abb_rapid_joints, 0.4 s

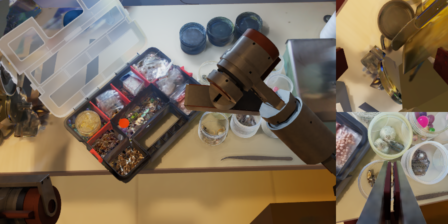R joints 148 -92 -134 -87 21 121 54, 476 -134 121, 33 -14 -94, -16 -98 9, 2. L joints -120 -107 85 -103 23 131 -127, 473 414 116, -1 0 -100, 68 73 -1, 84. Camera 63 5 986, 42 -1 -91, -3 -100 0
T_ROB_R: MoveAbsJ [147.8,-91.5,-133.8,-87.2,21.5,120.9,53.9], vmax, fine, tool0;
T_ROB_R: g_MoveTo 1.6;
T_ROB_L: MoveAbsJ [-120.0,-107.1,85.5,-102.5,22.5,130.8,-127.0], vmax, fine, tool0;
T_ROB_L: g_MoveTo 84.0;

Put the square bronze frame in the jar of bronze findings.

T_ROB_R: MoveAbsJ [153.2,-103.0,-133.6,-68.7,27.2,112.8,35.4], vmax, fine, tool0;
T_ROB_R: g_MoveTo 1.5;
